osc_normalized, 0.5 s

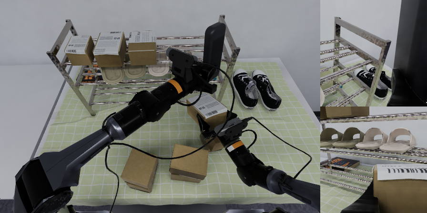R 331 -154 235, 91 41 3, 41 -91 0, 81. L 374 -122 404, 65 -75 -8, -73 -65 20, 24. Camera -5 7 749, 58 3 -82, 0 -100 -3

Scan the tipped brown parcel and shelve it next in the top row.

[0.001, 0.008, -0.002, -0.005, 0.001, 0.011, -0.21, 0.001, -0.003, -0.006, 0.000, 0.000, 0.000, 1.00]
